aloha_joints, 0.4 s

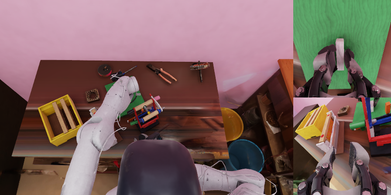R joints -48 -44 4 -129 -18 38 -14, 341 42 127, 72 67 -17, 56 -72 -41, 28. L joints -8 -99 60 -25 -80 39 -39, 637 125 33, 32 14 -94, 39 -92 0, 15. Camera 78 14 1111, 45 -2 -90, -1 -100 1
[-0.134, -1.728, 1.055, -0.432, -1.396, 0.679, -0.689, 0.13, -0.833, -0.765, 0.077, -2.250, -0.319, 0.671, -0.239, 0.23]

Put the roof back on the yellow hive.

[-0.221, -1.697, 1.039, -0.541, -1.413, 0.703, -0.673, 0.00, -0.833, -0.765, 0.077, -2.250, -0.319, 0.671, -0.239, 0.23]
